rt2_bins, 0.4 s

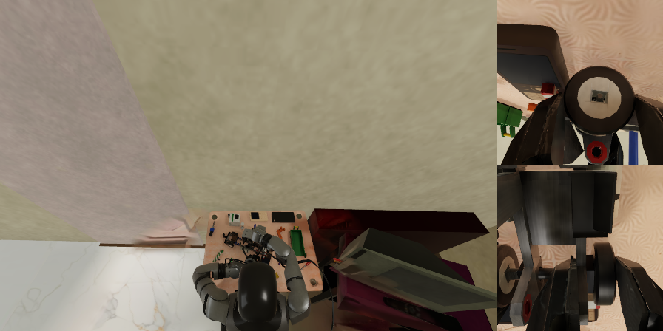R 307 -20 38, 0 -1 -100, 94 -34 0, 23. L 235 -7 33, 54 -30 -79, 35 93 -12, 43. Camera -55 50 1145, 64 0 -77, 2 -100 2

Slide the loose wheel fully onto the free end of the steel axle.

0 128 128 128 129 128 129 255 132 127 128 128 128 128 255
